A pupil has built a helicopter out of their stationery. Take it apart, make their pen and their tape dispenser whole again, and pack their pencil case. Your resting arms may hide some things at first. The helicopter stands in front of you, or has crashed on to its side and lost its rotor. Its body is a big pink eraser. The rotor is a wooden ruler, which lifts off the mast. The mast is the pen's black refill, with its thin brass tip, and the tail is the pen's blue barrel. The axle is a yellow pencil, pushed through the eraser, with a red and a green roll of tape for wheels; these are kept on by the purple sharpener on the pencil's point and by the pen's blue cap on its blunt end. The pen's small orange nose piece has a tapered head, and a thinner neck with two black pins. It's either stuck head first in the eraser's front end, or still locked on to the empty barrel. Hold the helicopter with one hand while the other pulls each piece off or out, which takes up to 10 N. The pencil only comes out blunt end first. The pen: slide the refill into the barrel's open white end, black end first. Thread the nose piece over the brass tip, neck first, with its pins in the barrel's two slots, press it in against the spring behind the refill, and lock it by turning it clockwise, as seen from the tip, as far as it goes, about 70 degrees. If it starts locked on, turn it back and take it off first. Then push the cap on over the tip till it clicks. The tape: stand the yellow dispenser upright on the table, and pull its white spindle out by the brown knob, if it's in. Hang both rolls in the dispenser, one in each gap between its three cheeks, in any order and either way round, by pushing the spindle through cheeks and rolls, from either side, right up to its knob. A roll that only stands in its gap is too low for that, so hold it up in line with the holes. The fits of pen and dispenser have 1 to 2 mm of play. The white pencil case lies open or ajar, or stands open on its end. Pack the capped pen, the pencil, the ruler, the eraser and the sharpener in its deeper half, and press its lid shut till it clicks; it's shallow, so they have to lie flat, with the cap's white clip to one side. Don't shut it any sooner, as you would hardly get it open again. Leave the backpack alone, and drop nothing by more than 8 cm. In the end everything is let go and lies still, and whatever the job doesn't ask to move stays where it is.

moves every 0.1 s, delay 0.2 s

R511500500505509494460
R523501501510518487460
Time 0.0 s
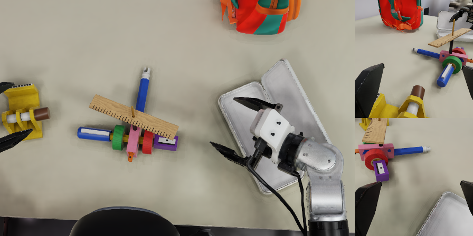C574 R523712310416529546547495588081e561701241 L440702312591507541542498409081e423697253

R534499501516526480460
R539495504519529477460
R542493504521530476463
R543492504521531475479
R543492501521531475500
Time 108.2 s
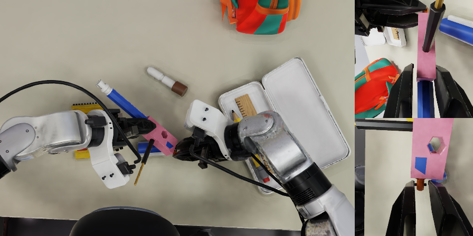C574 R503721297418557496520535592011e561689262 L492710305569569522430571492017e423676269

R516515495495503494490 L496498506
R515515495495503494490 L496498507
R514515496495503494490 L495498507
R503502499
R500498502 L499504495
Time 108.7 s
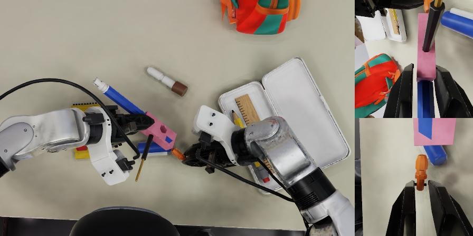C574 R507725295421561495524538589011e562689260 L492709308568568526432572491017e423675269

R500498501 L500504496
R500498501 L500504497
L500503498
L500502499
L500502499
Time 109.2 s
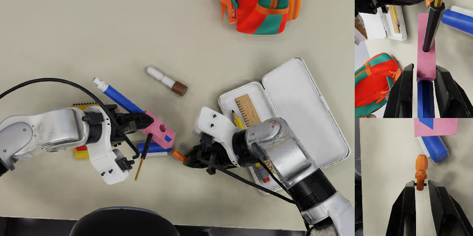C574 R507726294421561495523538589011e562689259 L491709308568569526431572491017e423675269

hold
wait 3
R504500498502495500490 L496497501505494491490
R507501495503489500490 L492493502511488483490
R506495496507477499490 L487487504520482478490
R501489499510469499490 L489479507526480475490
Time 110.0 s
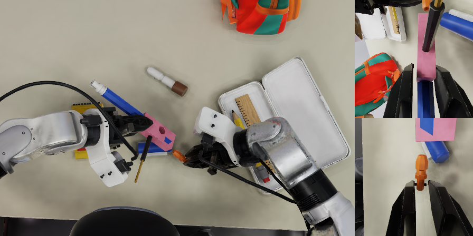C574 R508725294420560493520537591011e562688260 L490711307570565528435575488017e422676267

R499485500513464499490 L487476507530478476490
R499486498513463499490 L487474508533478478490
R500485499514463499490 L485474507535477481490
R500484501516463499490 L483476506536476483490
R502484503517463499490e487472521 L483478503534477487490
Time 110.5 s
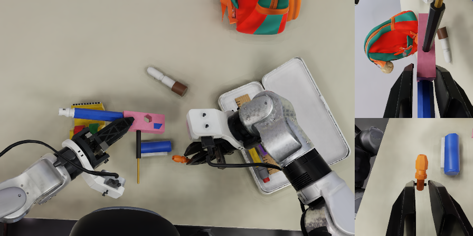C574 R508719293430564468475521595011e559683267 L484707309571524567468595500017e416681253

R504485504517463498490 L483479502534477490490
R509493504516464499490 L485483500529480494490e521537488
R515503505515465498490 L488486498524483496490
R519511507516466498490 L492489497516491500490
R518514507517466497490 L496490498510496501490
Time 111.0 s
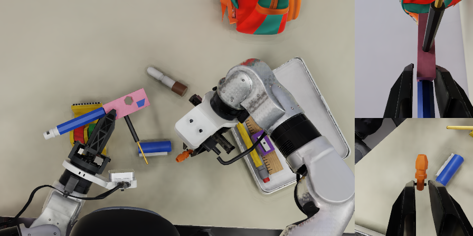C574 R510712296455577455428499569011e553672276 L477701311544478587482593532017e422698248

R519516508519467496490 L500494496504500501490
R518514510521467495490 L502496496
R518514512522467493490 L503496496
R516513512522467492490 L503496496
R513513511521470492490e495487502 L503496496
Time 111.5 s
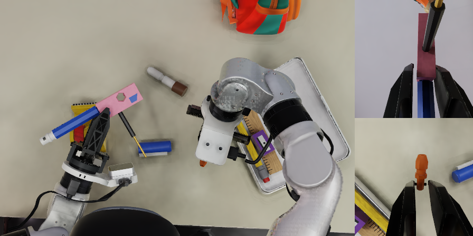C574 R517718298482591461403491523011e547667280 L475700311538470587480590540017e425702247

R511512510519473492490e499488501 L502498497
R510519506512484493490 L501500498
R506526503505493496490
R501522504
R500515505
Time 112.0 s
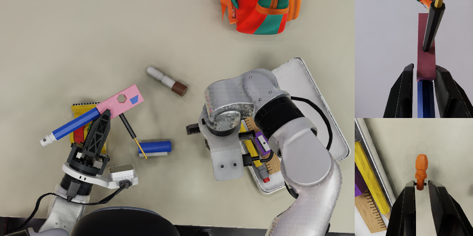C574 R522725300503598482401500484011e546665280 L476698310538468587481589541017e425702246

R501506505502501500514
R501502504501501500513
R500500503501501500510
R501500502
R500500502
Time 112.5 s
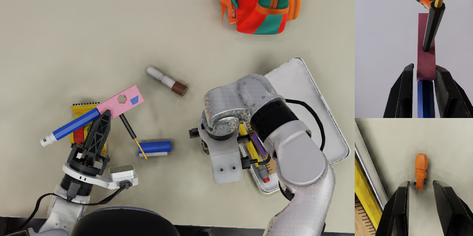C574 R522730301503598483402500483022e545669280 L476699310539468587481589541017e425702246

R500500502
R500500502
hold
hold
hold
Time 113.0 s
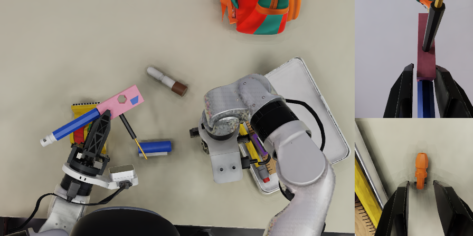C574 R522731301503599483401500483023e545669280 L476699310539468587481589541017e425702246

hold
R499485501499502501500 L500499500
R499471502498504502500 L499499501
R496473499492516508500
R495484495486526513500
R492491495482534517500
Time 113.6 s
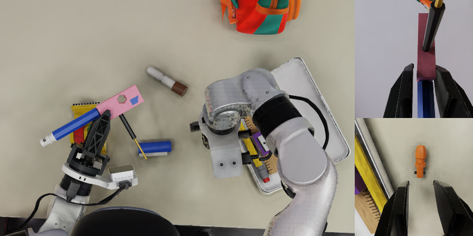C574 R522725302501598483401499487023e546666280 L476698310539468587481589541017e424702246

R491492496482536519500
R490492496482536520500
R490491497482535521500
R487491497481534522500
R486490497481533523500
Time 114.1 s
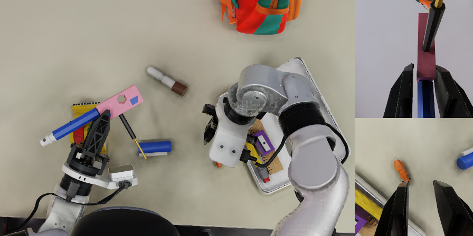C574 R519721300466589468409478537023e550668278 L476698310539469587481589541017e424701246

R485489498481532524500
R485489498481532524500
R484488499480531525500
R484488499480530526500
R483487499480529527500
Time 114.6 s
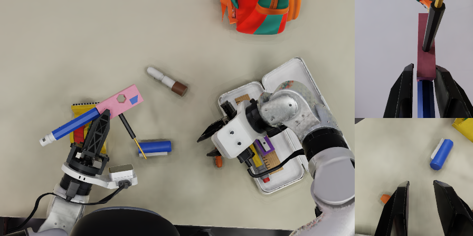C574 R515719299426562474447471580023e558673272 L476698310539468587481589541017e424701246

R485486500480529527500
R485485500478527527500
R485486500477526528500
R485485500476525528500
R486485500475524527500
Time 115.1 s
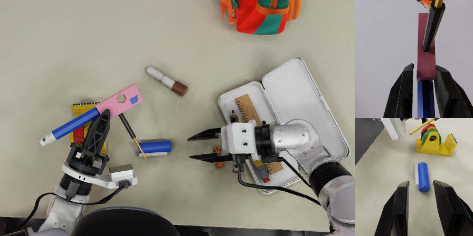C574 R508715298403524498495489599023e564678264 L476698310539468587481589541017e424701246

R486484499473522526500
R486485498471520526500
R485485496467518523500
R484486495465515521500
R484488494465511516500
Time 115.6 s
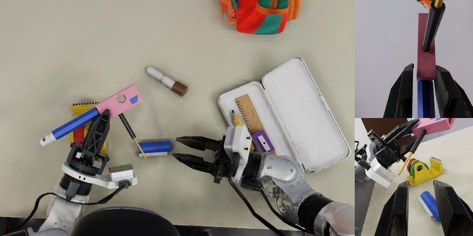C574 R502710297405491529525531592023e566683258 L476698310539468587481589541017e424701246

R485491495467508512500
R483494499476504507500e501506494
R479495503485502504500e496511497
R485495503494501503500
R492495500
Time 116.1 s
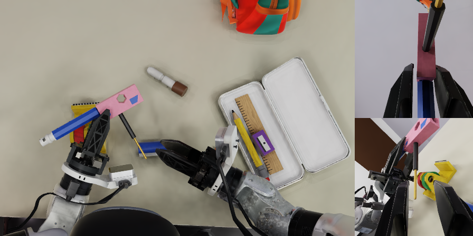C574 R495707297413491548528571564023e567684256 L476698310539468587481589541017e424701246

R498497498
R499497497
R499498496
R499498497
R499498497
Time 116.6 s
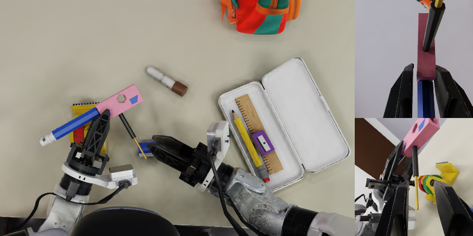C574 R492706299413491549527574562023e566687256 L476698310539468587481589541017e424701246

R499498498
R500499498
hold
hold
hold
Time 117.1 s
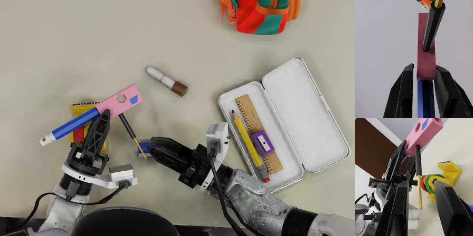C574 R492706298413490548526574562023e566687256 L476698310539468587481589541017e424701246

hold
R492499504501499500500
R483499508
R479499510
R482500509
R488501507e493510501
R492501505e495510497
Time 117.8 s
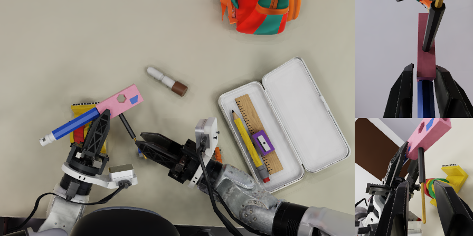C574 R487705300413489547525574562023e563689258 L476698310539468587481589541017e424701246

R497499503501500499477
R498498502501499499477
R499500501501499499489
R499500501500499499494
R499500501500500500494
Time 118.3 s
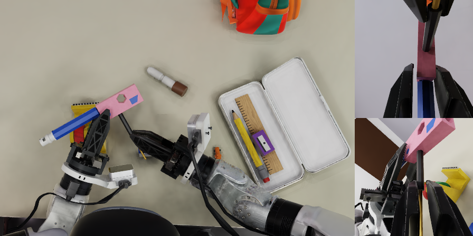C574 R484705301413490548526574563007e561691259 L476698311539468587481589541017e424701246

R499500500500500500494
hold
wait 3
R500499499498501500494
R500499499497502499494
R501500497497502499494
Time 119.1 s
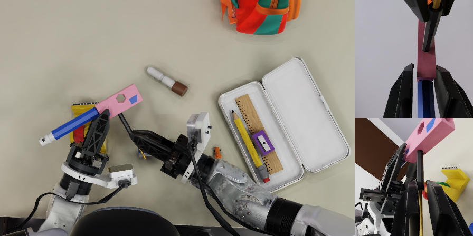C574 R484705302412490547526573563007e561691259 L475698311538469587480589541017e424701246

R503501496
R505504493
R506505490e505506486
R506506489e505507485
R505506488 L497499501
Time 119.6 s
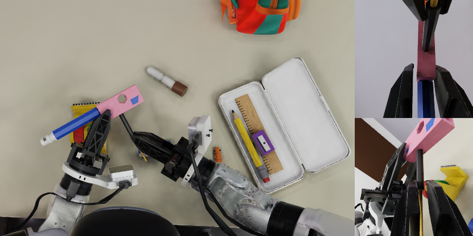C574 R485705301414492550528575560007e562691257 L476699310540469586481589541017e424701246

R504504491
R504503493
R504503493
R505503493
R505504492
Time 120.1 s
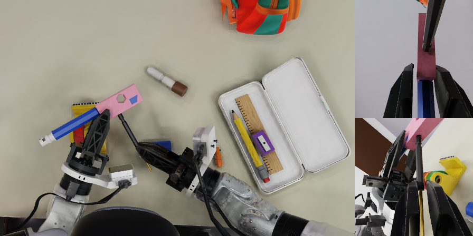C574 R487708297413493549528575560007e563693253 L475698311538469587480589541017e424701246

R504503493
R502502495
R501501497
R501501498
R501501498
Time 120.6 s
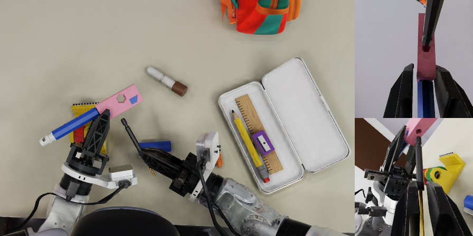C574 R488709295413492549528575561007e564693251 L476698310539469587481589541017e424701246

R501501498
hold
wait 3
R509503494503496496494
R517506488506493492494
R528507485513487484494
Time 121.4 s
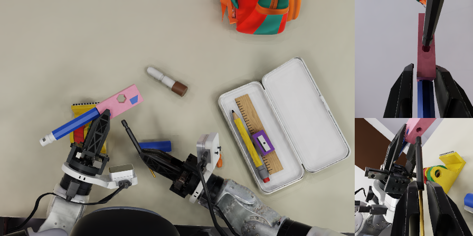C574 R489709294413492549528574561007e565692251 L476698310539468587481589541017e424701246

R533504485517482479494
R539504487520479474494 L510505489490508501490
R540505488520478474494 L520509479481516502490
R531513490521478473494 L525524474472523502490
R522519493521478473494 L524539475468525500490
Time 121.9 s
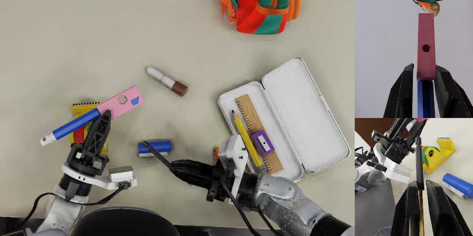C574 R502710288405510529530551581007e572679249 L477699309543473586481591538017e423700246

R499525499522479472494 L518543480470522500490
R483527504522480472494 L515537484474519499490
R476528506520482474494 L508524490484511500490
R480528505517485476494 L503514494491505500490
R491530505511492484494 L499506497496501500490
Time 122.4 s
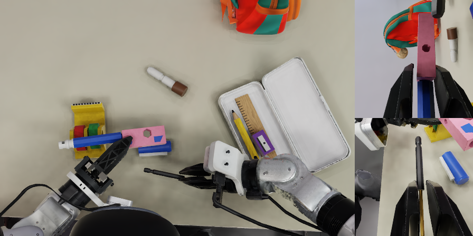C574 R503718286410543504511513599007e571674253 L485711301569505572484598508017e417690247

R498531504505497492494 L498504499
R502525506502501498494e495518500 L498503500
R502517507e497515498 L498503500
R501507508502502500514 L499502500
R501502508502502499513 L499502500
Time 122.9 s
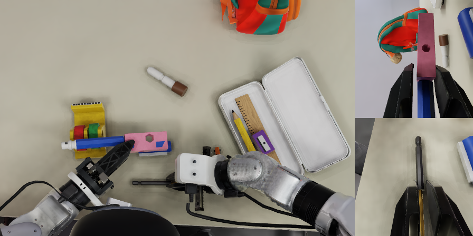C574 R499730285418557499500502600007e567679260 L485713300571508570484599505017e417689248

R503502506501502499510
R503502506
R502502505
R502502506
R502502504
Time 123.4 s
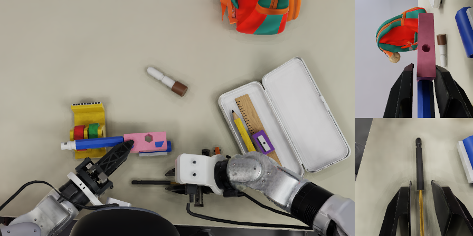C574 R499731286417556499499500600018e566681259 L485713300570509570484599503017e417689248

R502502503
R502501502
R502501502
R501501501
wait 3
R507488501 L500500499
R513475501 L501501499499500500490
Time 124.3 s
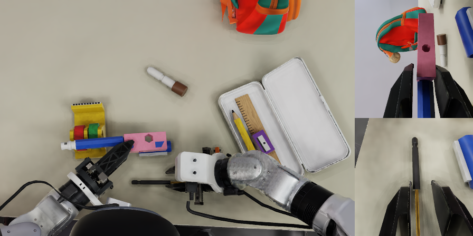C574 R499731287417556500500500600018e567681259 L485713300570509570484599503017e417689248

R513459514500495505528 L501501499
R502446526501489514528
R499448536502488517516
R499454537502489516500
R490472525502492512500
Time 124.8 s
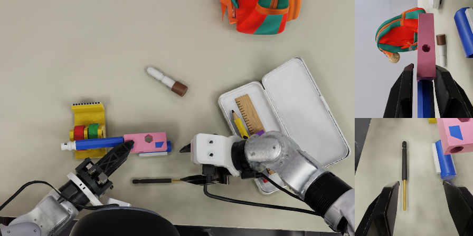C574 R506721293417555497497501600044e568676260 L485714300570509570484599503017e417689248

R483486513503495508500
R485493503502497505500
R491492501503498503500
R495492500503498503500
R495492499503497503500
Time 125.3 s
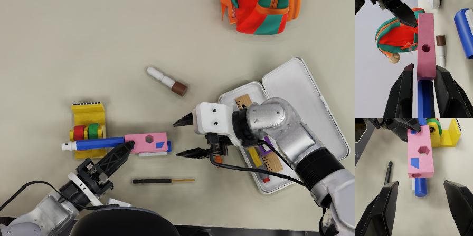C574 R503714301412546491490501600045e563678266 L485714300571510570484599503017e417689248

R495492499503497503500
R496492499503497503500
R496493499502498502500
R497495500
R498496500
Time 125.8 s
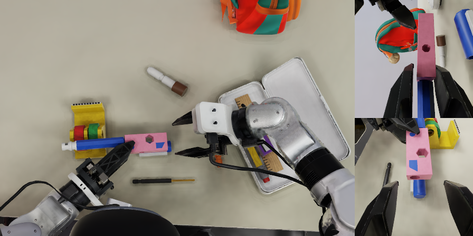C574 R502714301411546491490499599045e563677266 L485714300571509570484599503017e417689248

hold
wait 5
R492505499
R484509498
R481512497
R484514496
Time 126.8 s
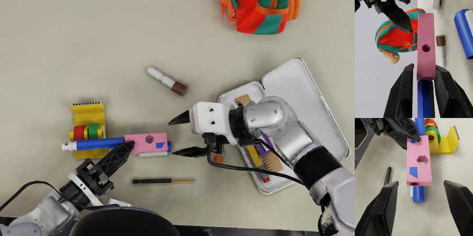C574 R500713301411544491489498599045e562678266 L485714300571510570484599503017e417689248

R490511497
R494508498
R498506498501500499460
R499505498501499499460
R500504498501499499468
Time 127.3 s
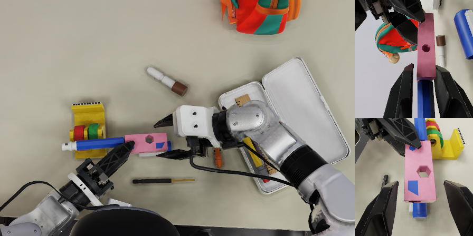C574 R494715301411544491489498599039e560680268 L485714300571510570484599503017e417689248

R500504499500500499470
R500503499500500499470
R500503499500499499470
R500503499
R500503499
R500502499
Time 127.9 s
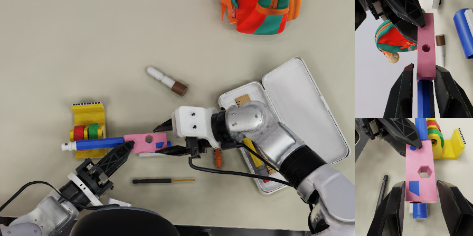C574 R494716301411544491489497599030e560680268 L485714300570510570484599502017e417689247

R500501499
R501501499
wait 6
L500499500500500500518
L500499500500500500518
L500499500501500500515
R499498502 L498501501
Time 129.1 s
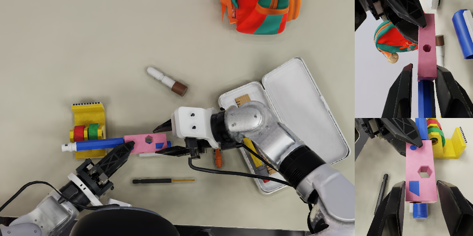C574 R494717300411545491488497599030e560680268 L485714299571510570485599502025e417689247

R499497502 L498502501
R499497502 L498502501
R499497501 L498502501
R504489500501512502490 L492500487499499500500
R509481499500522503490 L486498474499499498500
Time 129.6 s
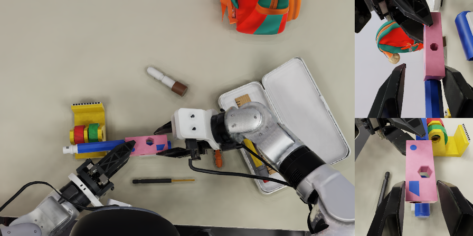C574 R495717300411545490488498599030e561680267 L485713299571509570485599503034e416689247

R514472495500530505490 L486489487496494484500
R511467492499533507490 L492481508494491471500
R514465493500536507490 L494480525488488462500
R514465493500536507490 L493483529485489460500
R508485501500536507490 L494484530482491460500
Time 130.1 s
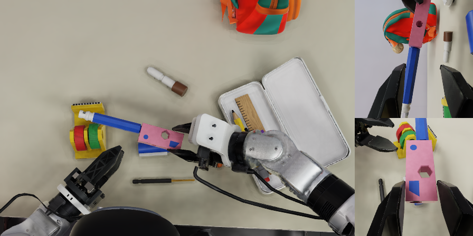C574 R502709300413542527528497596030e570674257 L480710297566499575504600498034e415687244

R502503508500536507490 L495486530481492460500
R495520513500537507490 L496487528479493460500e511519503
R495528514500538505490 L497487528478493460500
R494530512501536504490 L499489527477494462500
R497529512501535502490e469559505 L502491526477494463500
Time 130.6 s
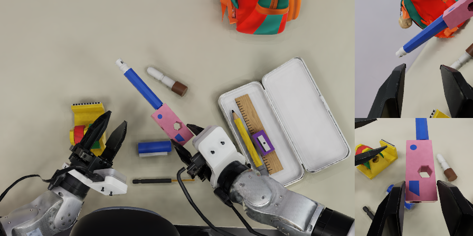C574 R504708303438536570575503566030e571676251 L479703310551488585558578476034e419695247

R500525511501530501490 L506495524476494463500
R500520510502524500490 L509499522474494464500
R503510508503515498490 L513504517473495465500
R501504502502506499490 L516506513473495465500
R501500498 L518509509472494465500
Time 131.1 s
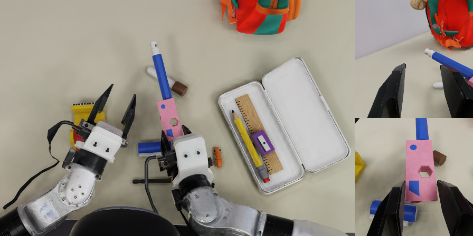C574 R501719308473535590596508526030e559697254 L482700320537496593590525465034e428703250

R498499497 L519510507472494466500
R498499497 L518512505471494468500
R498499497 L518512505472494468500e538513507
R498499497 L517511505473494471500e536510507
R498499497 L515509506475494474500
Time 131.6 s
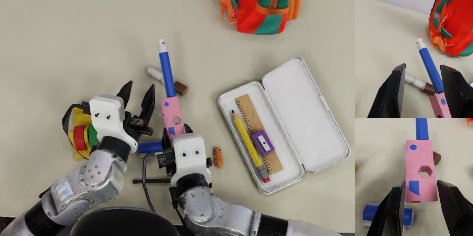C574 R502720309477534591597506522030e558699254 L489704324530519593591466477034e441710255

R499499498 L512509510483497483500
R499500499 L513510514489499488500
L510507510495500494500
L509502504498501496500
L508498499500502498500
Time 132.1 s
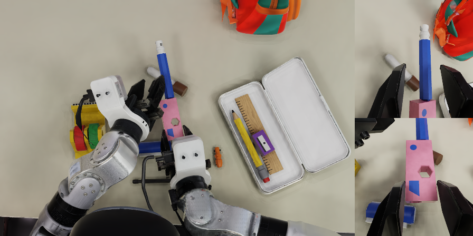C574 R502719308476534591597506523030e558699254 L493708328529537588579439499034e452712258

L508497499501503498500
L508496499501503498500
L507497498
L505498498
L503499499
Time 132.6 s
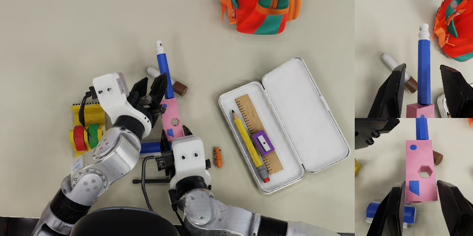C574 R502719308476534591597507523030e558699254 L494709329530537588578438499034e453712258

L502499499
hold
hold
hold
hold
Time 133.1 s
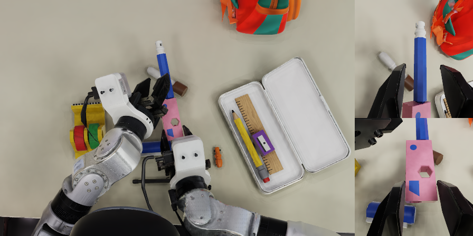C574 R502719308476534591597507523030e558699254 L495709329532537587578437498034e453712259

hold
L502505509500500499500
L505509517500500497500
L505512520
L502512518500499498500
L499508513
L498505509
L498502506
